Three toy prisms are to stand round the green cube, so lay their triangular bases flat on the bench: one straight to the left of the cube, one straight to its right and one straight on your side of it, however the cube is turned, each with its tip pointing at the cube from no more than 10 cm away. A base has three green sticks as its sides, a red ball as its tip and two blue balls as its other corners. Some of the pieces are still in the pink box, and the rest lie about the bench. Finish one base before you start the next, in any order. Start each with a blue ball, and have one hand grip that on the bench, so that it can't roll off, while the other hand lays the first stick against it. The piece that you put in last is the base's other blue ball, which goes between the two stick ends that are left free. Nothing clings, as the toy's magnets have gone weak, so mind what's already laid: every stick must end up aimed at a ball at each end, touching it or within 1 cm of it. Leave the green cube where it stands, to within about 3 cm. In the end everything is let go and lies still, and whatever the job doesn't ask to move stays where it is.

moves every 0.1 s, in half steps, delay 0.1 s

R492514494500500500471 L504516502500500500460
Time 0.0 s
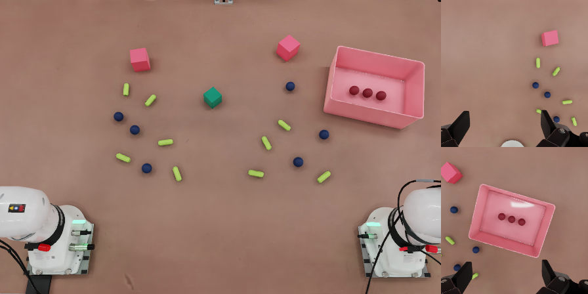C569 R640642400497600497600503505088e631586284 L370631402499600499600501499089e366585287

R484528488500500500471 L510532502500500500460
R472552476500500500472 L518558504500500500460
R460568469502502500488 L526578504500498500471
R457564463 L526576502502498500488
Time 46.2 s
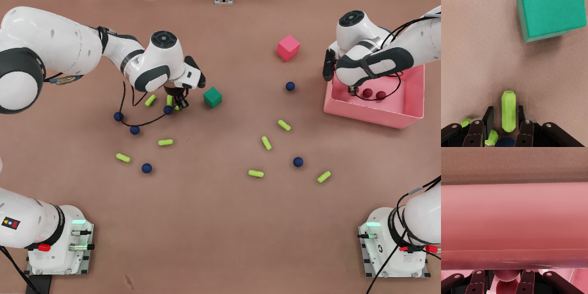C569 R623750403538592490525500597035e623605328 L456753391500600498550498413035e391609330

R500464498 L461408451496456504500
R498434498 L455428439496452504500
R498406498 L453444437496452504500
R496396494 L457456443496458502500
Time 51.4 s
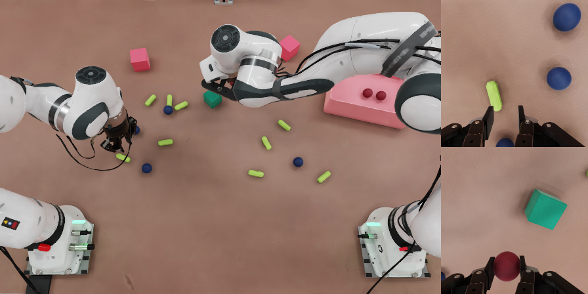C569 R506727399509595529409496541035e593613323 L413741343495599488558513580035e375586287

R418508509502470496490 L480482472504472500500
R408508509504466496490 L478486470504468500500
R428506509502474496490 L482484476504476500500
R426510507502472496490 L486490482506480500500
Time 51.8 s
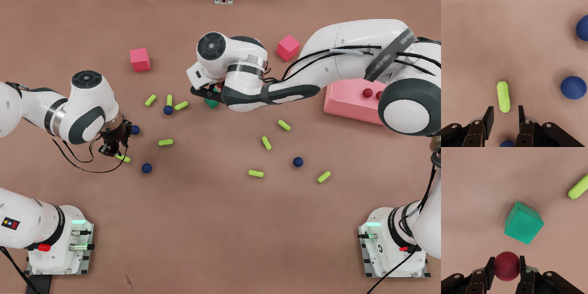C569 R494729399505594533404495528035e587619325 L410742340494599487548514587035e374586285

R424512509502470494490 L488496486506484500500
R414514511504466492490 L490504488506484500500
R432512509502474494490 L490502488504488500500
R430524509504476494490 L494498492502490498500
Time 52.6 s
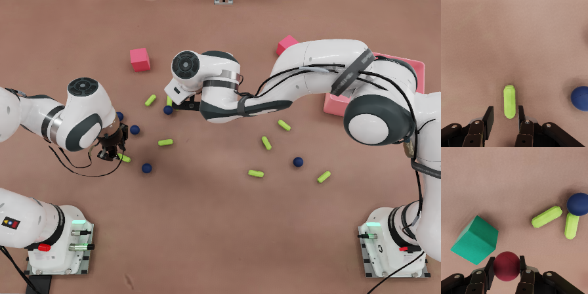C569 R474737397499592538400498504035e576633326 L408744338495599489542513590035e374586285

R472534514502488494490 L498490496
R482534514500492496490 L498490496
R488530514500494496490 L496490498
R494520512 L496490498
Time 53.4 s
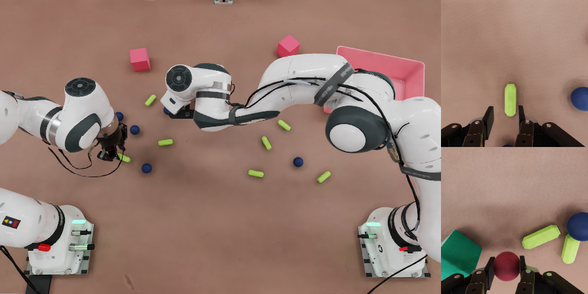C569 R469747397500592539400500499035e571643326 L409743338496599489539512591035e374585283

R492510506
R492508504
R492508506
R492506506
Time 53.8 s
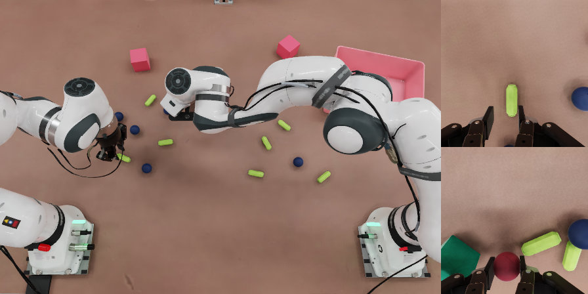C569 R469750396500592539400501499035e570645325 L408743338496599489540512591035e374585282

R492504508
R494504508
R494504508
R496504508
R496504508
R496504506
R496504506
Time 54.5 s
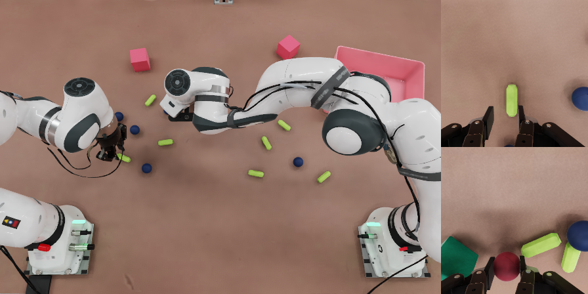C569 R468750396500592539400501499035e570645325 L408743338496599489540512591035e374585282

R496504504
R498504502
hold
hold
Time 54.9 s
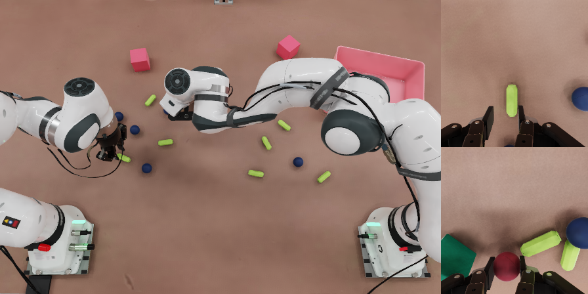C569 R468750397500592540400501498035e570646325 L408743338496599489540512591035e374585282

R500502496
R500502496
R500502496
R500502496
R500502496
R500502496
R500502496
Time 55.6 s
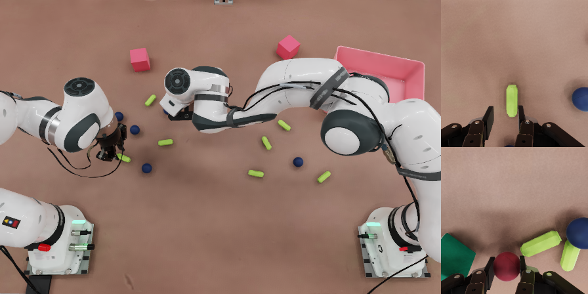C569 R468750397500592540400501498035e570647325 L408743338496599489539512591035e374585282

R500502496
hold
hold
hold
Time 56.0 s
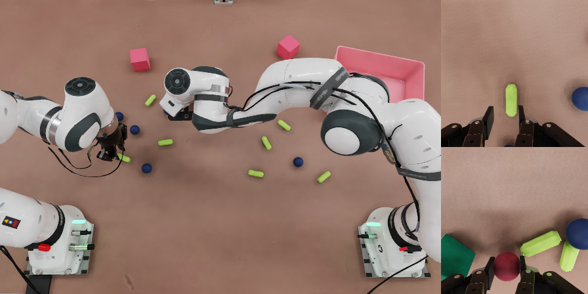C569 R467750397500592539400501497035e570647325 L408743338496599488539512591035e374585283

hold
R500502502
R498502504
R498502504
R500500504
R500504502
R502506502
R500500508
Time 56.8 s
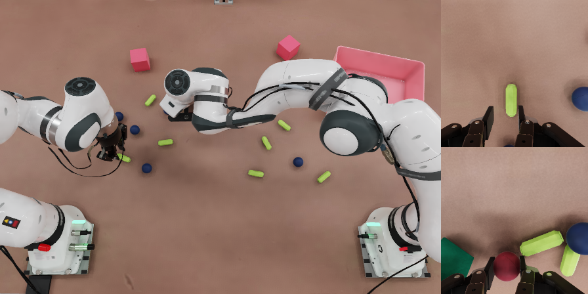C569 R467752397500592539400501497035e569648326 L408743338496599488539512591035e374585283

R500500508
R500500508
R500500508
R500500508
R502500508
R502500508500502500523
R502500508500502500522
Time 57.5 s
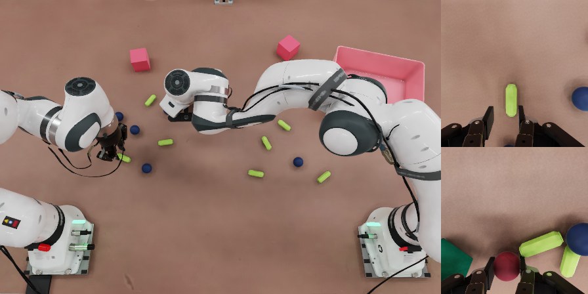C569 R467752397500592539400501497035e569648326 L408743338496599488539512591035e374585283

R502500508500502500523
R502498506500502500517
R500490506502500502505
R500484506
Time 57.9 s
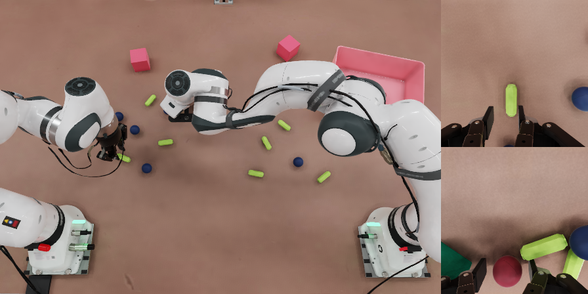C569 R467754397500592538400501498057e569650326 L408743338496599488539512591035e374585283

R500484504
R502486502
R504490500
R504492498
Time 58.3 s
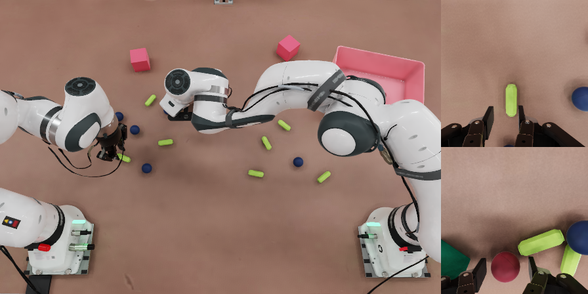C569 R467753398499592539400500498057e569650326 L408743338496599488539512591035e374585283

R506496498
R508498496
R506482496
R506466496
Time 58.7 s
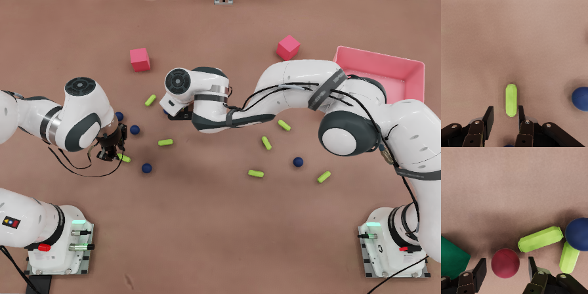C569 R467752398499592539400500497057e569648326 L408743338496599488539512591035e374585283

R498440488500510504500 L500512500
R494422478498518510500 L502528500
R489432460496532518500 L502540500
R485448446496542522500 L500550498
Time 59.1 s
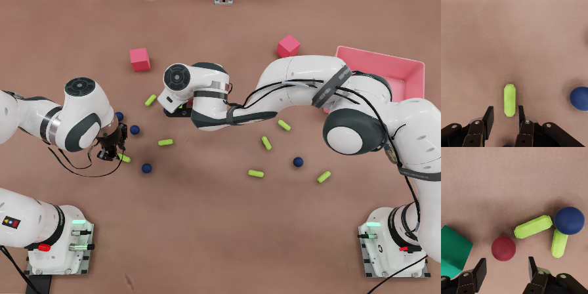C569 R465744398497591540400496500057e570644325 L409744338496599489540511591035e374586284

R481474436496548526500 L500552496
R475490432496548530500 L498548496
R471500434494550530500 L498540498
R473502438494550530500 L500534500
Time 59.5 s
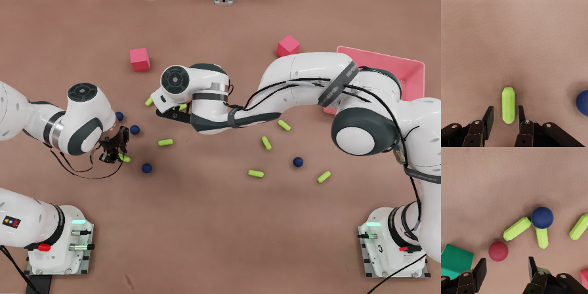C569 R462738390493591540404484521057e571637322 L408749338497599489540511591035e376587291

R473498444496550530500 L502526502
R471496444496550532500 L502522504
R471494444496550532500 L504518504
R471494442494550532500 L504514504
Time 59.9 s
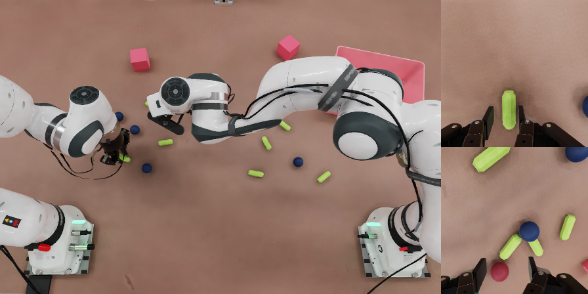C569 R458739382488591540415470543057e570634320 L408752337497599489541511591035e377587294

R471492442494550532500 L504512504
R471492442492550532500 L504512504
R469492442492550532500 L502512504
R469492442490548532500 L502510504
